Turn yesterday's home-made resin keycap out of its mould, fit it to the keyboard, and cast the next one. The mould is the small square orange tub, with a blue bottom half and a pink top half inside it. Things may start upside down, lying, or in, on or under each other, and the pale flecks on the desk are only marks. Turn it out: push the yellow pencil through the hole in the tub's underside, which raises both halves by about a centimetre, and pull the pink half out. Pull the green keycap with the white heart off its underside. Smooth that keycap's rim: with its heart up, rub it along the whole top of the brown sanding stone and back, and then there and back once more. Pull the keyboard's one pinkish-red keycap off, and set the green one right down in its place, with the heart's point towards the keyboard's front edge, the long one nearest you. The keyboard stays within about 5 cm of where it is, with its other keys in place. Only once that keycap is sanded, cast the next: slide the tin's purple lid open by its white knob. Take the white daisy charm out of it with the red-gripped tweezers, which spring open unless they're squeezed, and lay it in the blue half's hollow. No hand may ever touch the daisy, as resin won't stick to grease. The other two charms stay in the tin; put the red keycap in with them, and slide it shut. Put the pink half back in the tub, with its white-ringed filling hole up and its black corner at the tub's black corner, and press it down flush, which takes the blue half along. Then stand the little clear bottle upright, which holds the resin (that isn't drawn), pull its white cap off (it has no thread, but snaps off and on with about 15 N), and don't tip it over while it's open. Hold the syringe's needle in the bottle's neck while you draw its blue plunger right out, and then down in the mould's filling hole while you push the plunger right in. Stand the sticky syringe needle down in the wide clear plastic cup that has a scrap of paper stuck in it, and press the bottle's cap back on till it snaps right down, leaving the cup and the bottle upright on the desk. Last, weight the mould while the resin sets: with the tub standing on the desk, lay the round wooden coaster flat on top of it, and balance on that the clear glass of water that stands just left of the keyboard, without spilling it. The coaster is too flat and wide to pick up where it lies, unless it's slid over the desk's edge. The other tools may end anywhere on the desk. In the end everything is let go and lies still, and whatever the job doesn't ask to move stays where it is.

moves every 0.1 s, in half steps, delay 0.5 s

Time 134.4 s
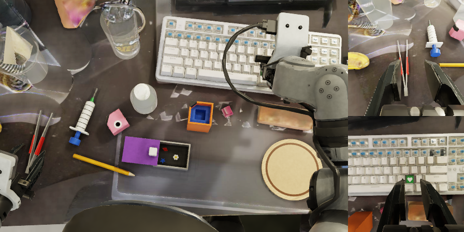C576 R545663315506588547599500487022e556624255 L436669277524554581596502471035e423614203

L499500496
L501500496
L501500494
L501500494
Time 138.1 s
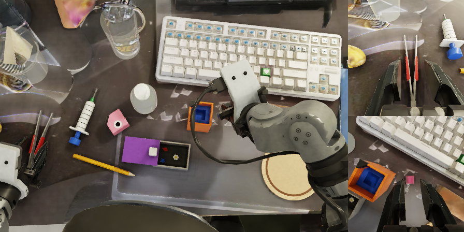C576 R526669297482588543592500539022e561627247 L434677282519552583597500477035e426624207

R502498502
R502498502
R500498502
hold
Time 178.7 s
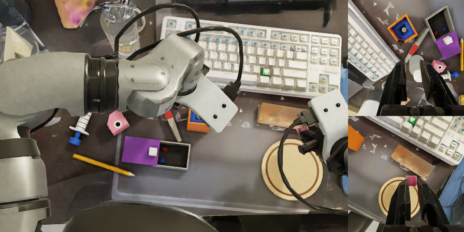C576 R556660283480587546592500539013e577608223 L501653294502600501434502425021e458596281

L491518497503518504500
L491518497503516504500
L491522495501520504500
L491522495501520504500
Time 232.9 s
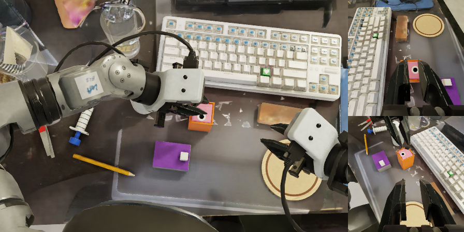C576 R536646279437563544558500582021e577606215 L513656292579561490487501401015e439612274

hold
hold
L476496518501490496540
L453490537502480490540
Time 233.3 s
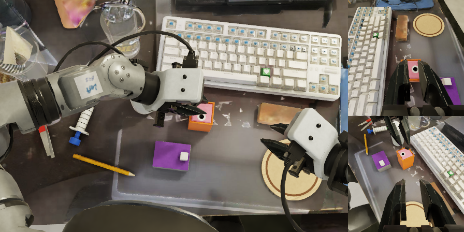C576 R536646279437563544558500582021e577606215 L513656292578561490487501401015e438612274

L451484540502480488540
L451484540504480485523
L442486541504476485510
L449490534504478487500
L447498522504478485500
L439508511504476485500
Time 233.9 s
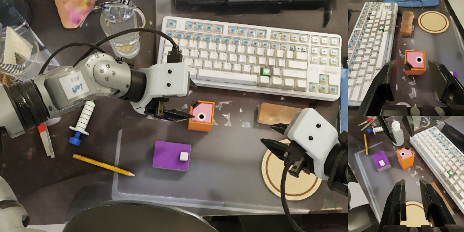C576 R536646279437563544558500582021e577606215 L507656296580560496495501400053e434612271

L445508508504478487500
L449512498504480487500
L450520487504480487500e475514457
L443528482504480489500e477514455
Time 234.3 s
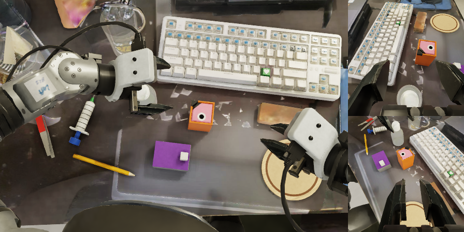C576 R536646279437563544558500582021e577606215 L497655301584554508508502400069e428611266

L464514491507488493500
L473504498509492495500
L472514492504492497500
L470520486502490498500
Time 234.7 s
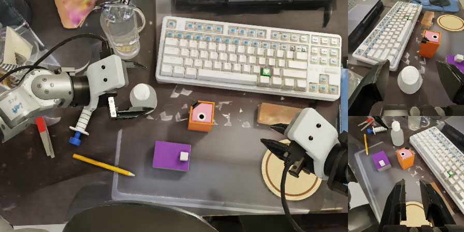C576 R536646279437563544558500582021e577606215 L489657301586548518520501402069e424612260

L474516488502492498500
L476516489502494500500
L478516489
L480516489500496502500
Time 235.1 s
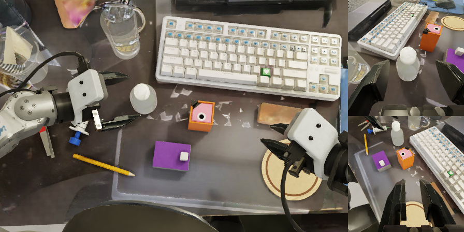C576 R536646279437563544558500582021e577606215 L481661299586542527530500405069e421614254

L482518487500496500500
L482518487
L484516488498496502500
L490512489
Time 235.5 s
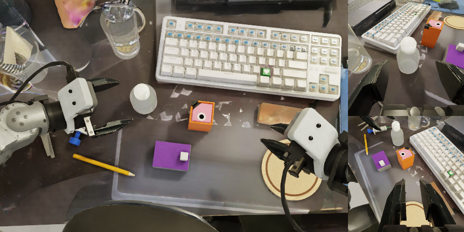C576 R536646279437563544558500582021e577606215 L477663297586540532535500406069e420615252

L495512491
L495510491
L495510491
L497510490
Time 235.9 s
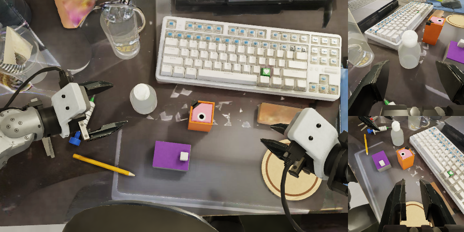C576 R536646279437563544558500582021e577606215 L475664297585539535538501407069e419615251

L497510490
L495510491
L495510491
L495512491
L495512491
L495512491
L497510490
L496510488
L497508490
L497506492
L497506494
L497506494
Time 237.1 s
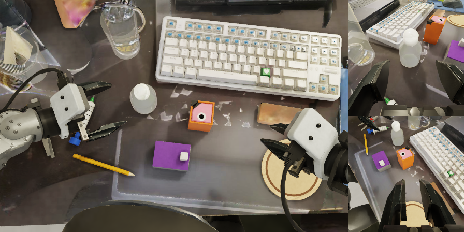C576 R536646279437563544558500582021e577606215 L474664297585539536539501408069e419615250

L497506494
L497506494
L497506494
L497506494
L497504496
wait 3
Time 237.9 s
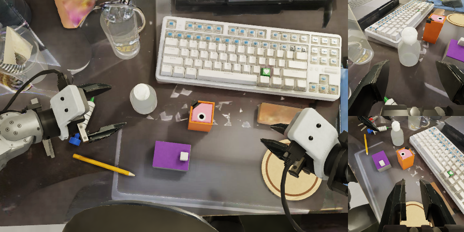C576 R536646279437563544558500582021e577606215 L474665296585539536539500408069e419615250

R471502510500500500525 L511508506
R442506521500498500525 L524516514
R418514521498496500515 L536520521
R438520505494496501500 L526516514
R441526501490496500500 L520514513
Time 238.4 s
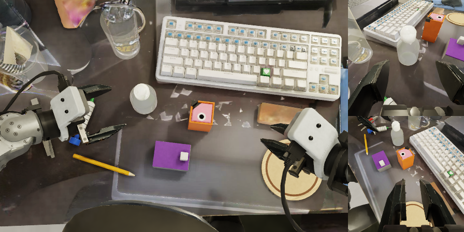C576 R536646279437563544558500582021e577607216 L474665295585540535538500408069e419616250

R435520510494496499500 L524514514
R417516515496494501500 L533514517
R442520503494496499500 L522512511
R442518505496496499500 L520510509
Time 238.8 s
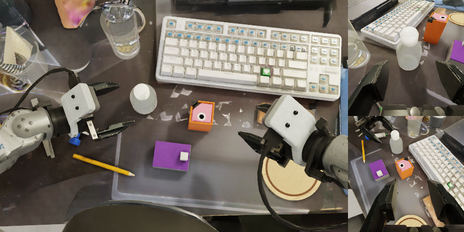C576 R528645284437562546557497582045e576611223 L478667298585539535538500408069e421618252

R435514514498496498500 L520510509
R424512520498494500500 L526510510
R448516514495496497500 L520508509
R455516511495496497500 L511502506
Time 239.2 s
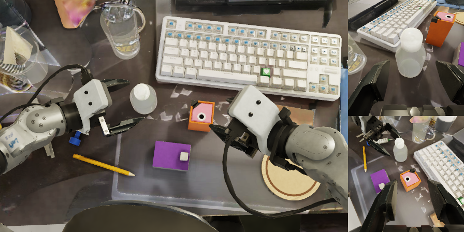C576 R516648288436562544556499583045e573618233 L482670300585540535538500408069e423621254

R459512510 L507498503
R459510510 L506498501
R469508509 L506496501
R473504508 L506496501
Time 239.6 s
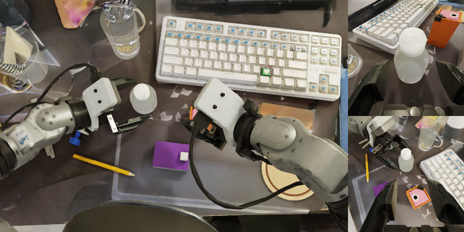C576 R505649291434562543554499584045e567623242 L485672301585540535538500408069e425624255

R477502508 L506496501
R479502505 L506496501
R481500507 L506496501
R481500507502496500500 L506496501
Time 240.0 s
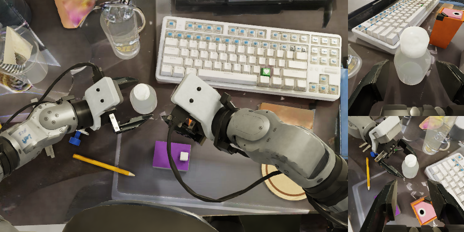C576 R498651292434563541553501585045e561626248 L486672301584541535539500408069e426624256

R479498505 L506496501
R482496503 L506496501
R484494502 L506496501
R490496502 L506496501
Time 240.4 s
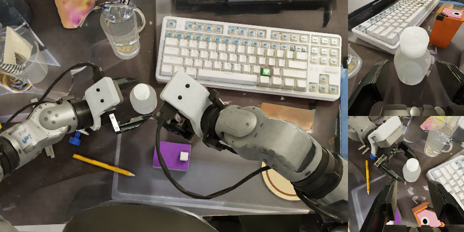C576 R494652294434564540553501585045e558627250 L486672301584541535539500408069e426624256

R492494501 L504498501
R492492499
R492492499
R492492499
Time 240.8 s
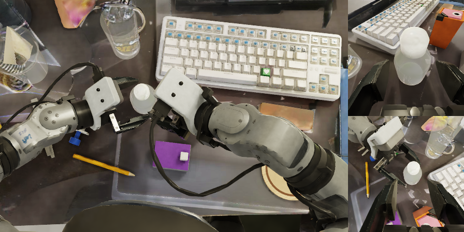C576 R493653295434564540553501585045e557627251 L486672302584541535539500408069e426624256

R492492499
R490492500
R492492499
R492494499
R494496499
R494496499
R494494499
R494496499
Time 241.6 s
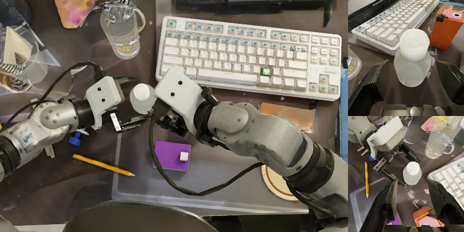C576 R492653295434564540553501585045e556627252 L486672302584540535538500408069e426624256

R494496499
R494494499
R494494499
R494494499
R494496499
R494494499
R494494499
R494496499
R494496499
R494494499
R494494499
R494496499 L500500500500500498460
R494496499 L500500500500500498460
R494494499 L500500500500500498460
R494494499 L500500498500500500460
R494494499 L500500498500500500460
R494494499 L500500498500500500460
R494494499
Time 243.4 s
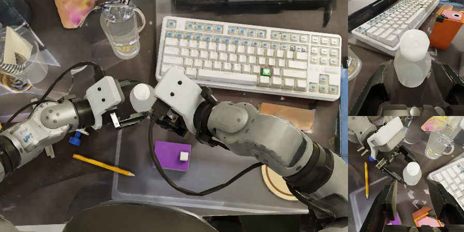C576 R492653295434564540553501585045e556627252 L486672302585540535538500408053e426624256

R494494499
R495496497
R495498497
R496498499
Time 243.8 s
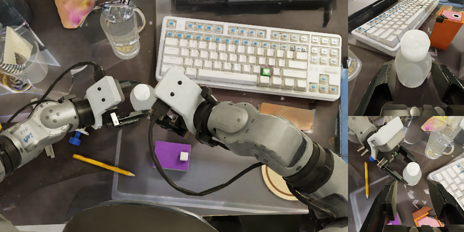C576 R492653295434564540553501585045e556627252 L486672302585540535538500407049e426624256

R496498499
hold
hold
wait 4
R488514512
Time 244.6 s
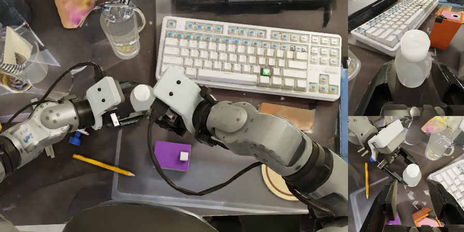C576 R492652295434564540552500585045e556627252 L487672302585540535538500407049e426624256

R479524521
R480532529
R488532528
R495524519
R494520517
R494516513
R492516513
R492514511
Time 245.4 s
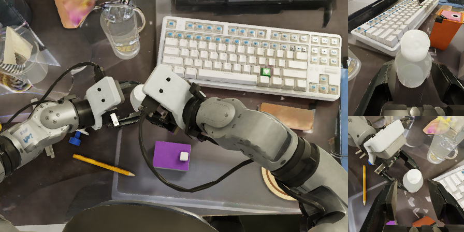C576 R488655297433563540551500586045e553628254 L486672302585540535538500407049e426624256

R494514513
R494514511
R494512511
R497508507
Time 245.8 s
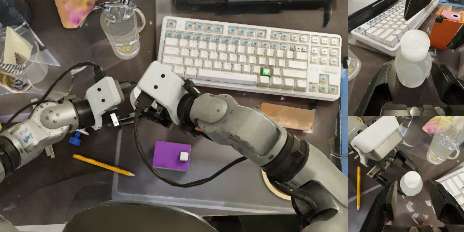C576 R486658300434563540552500586045e551629254 L486672302585540535538500407049e426624256

R501506506
R503502504
R505502503
R503502504
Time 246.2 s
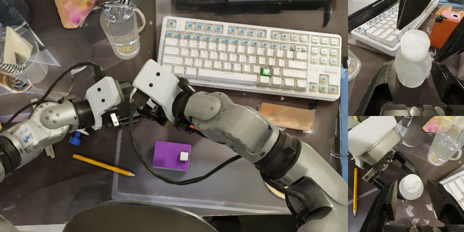C576 R484660301434563540552500585045e549629255 L486672302585540535538500407049e426624256

hold
hold
R503502504
R503502504
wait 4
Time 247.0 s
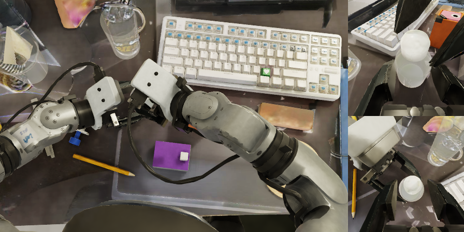C576 R484661301434563540552500585045e548629255 L486672302585540535538500407049e426624256

R500500500500500500460
R500500500500500500460
R500500500500500500468
R500500500500500500474
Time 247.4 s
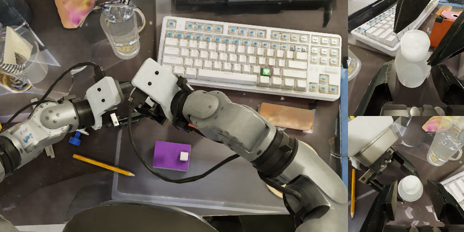C576 R484661302434564540552500585045e548629255 L486672302585540535538500407049e426624256

R500500500500500500474
R500500500500500500474
hold
hold
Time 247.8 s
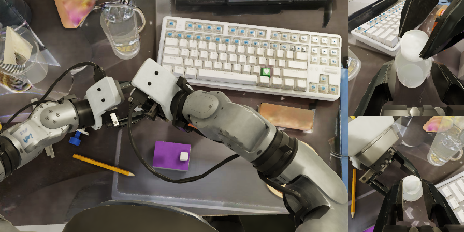C576 R484661302434564540552500585027e548629255 L486672302585540535538500408049e426624256

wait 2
R489478508507498505490 L490524489493500507490
R478456515514496512490 L481548479486500514490
R469434523519496517490 L471568468479500521490
R460414530524496523490 L463590457474500526490
R464410528523496521490 L465584459476498526490
R465404525524496523490 L467580458475498524490
R476414516517496518490 L476560465479500519490
R497462494501498504490 L493542465481506511490
R519512481486502490490 L495532468485506508490
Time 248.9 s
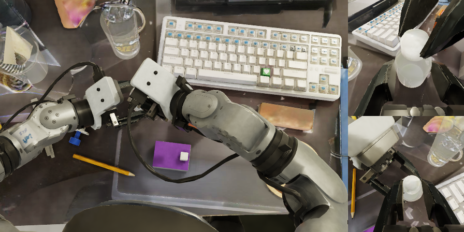C576 R484661302434564540551500586027e548629256 L486672302585539535538501408049e426624256

R512504488493502493490 L494536471485504508490
R509502491495500495490 L496526476489502506490
R509502491495500497490 L497522482491502505490
R509502493495500497490 L500516484492502503490
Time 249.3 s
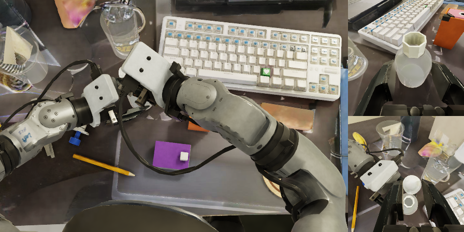C576 R479648306428553545550496586027e547627258 L485672304584539538540503409049e426624256

R507502493495502497490 L498512488494502503490
R509504493 L500510490
R507502493497500496490 L503504493496502501490
R505502491496500499490 L504500497498502500490
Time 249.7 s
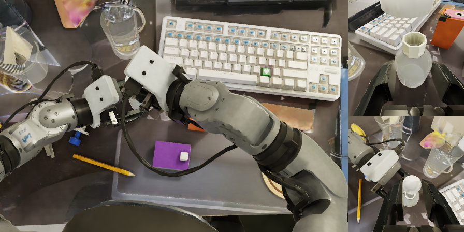C576 R482651304431559542551498586027e547627258 L485672303584540536539502408049e426624256

R507504493 L504498499500500498490
R503498495
R504498497
R501498496
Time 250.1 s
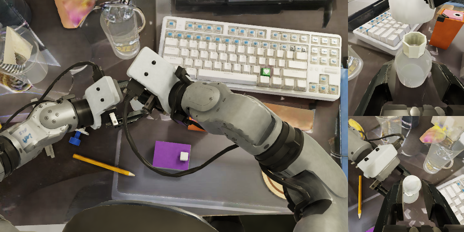C576 R483652303433562542552499585027e548627258 L486672302584540536539501408049e426624256

hold
hold
hold
hold
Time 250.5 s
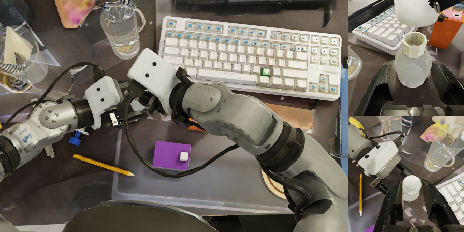C576 R484652302434563541552499585027e548627258 L486672302585540535538500408049e426624256

hold
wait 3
L500500500500500500515
L500500500500500500515
L500500500500502500513
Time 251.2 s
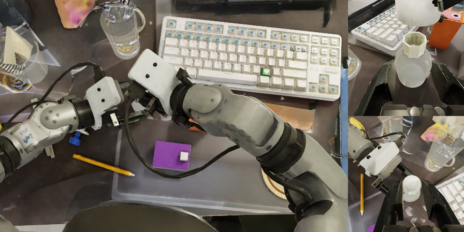C576 R484652302434563540552500586027e548627258 L486672302585540535538500408049e426624256

hold
hold
L496502503
L496502503
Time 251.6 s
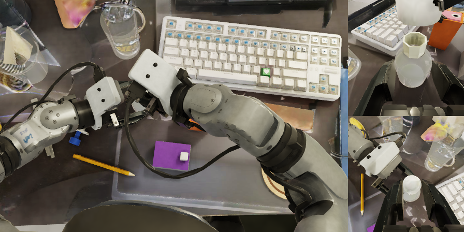C576 R484652302434563540552500586027e548627258 L486672302585539535538500408056e426624256

hold
hold
R530502497 L474488490
R558502493 L448476480503502504500
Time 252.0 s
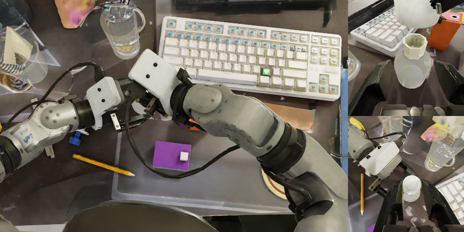C576 R484652302434563540552500586027e548627258 L487672301585539535537500407063e426625256

R574500493 L433466472
R537492490 L460474478
R545494493 L474480486505508503500
R558496493 L482484487509516509500
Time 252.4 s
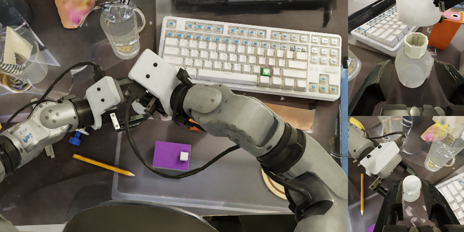C576 R484652302434563540552500585027e549626257 L486672302585540534537500407063e425624256

R578498494 L474486486512520514500
R570498491504496501490 L482488487514524514500
R572504493 L484492490515522516500
R574510495 L485496492515522518500
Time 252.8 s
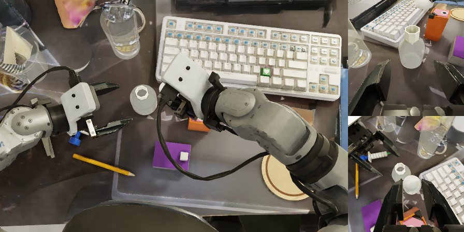C576 R496653301435564541553500585027e557625253 L477668298585541534536503407063e421618252

R567528500 L483496493513522518500
R565546504 L485496492515522518500
R557554505 L485498494513520516500
R549568503 L485496494515520518500
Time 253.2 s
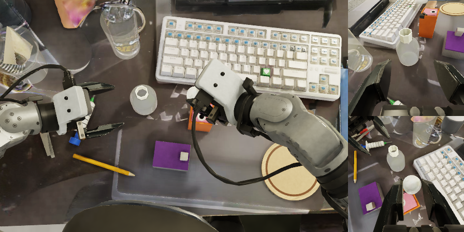C576 R509655298435564540553501585027e566622245 L474665296586544526524511404063e420615252

R539578502 L483496494515522518500
R527572502 L483496494515520516500
R522568501 L485494492515524518500
R516566500e475534498 L481494493517526522500
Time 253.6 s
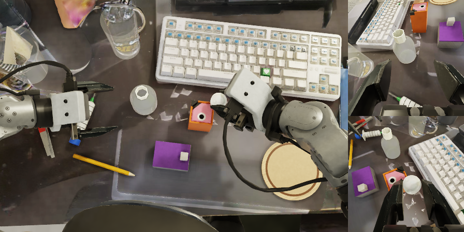C576 R519660297433562540551501586027e570622238 L473664294585550518508522403063e419613253

R510546497e479526497 L478494491520530523500
R514526498 L482494489520532523500
R514508500 L482496491522532523500
R508506499 L480496491522530525500
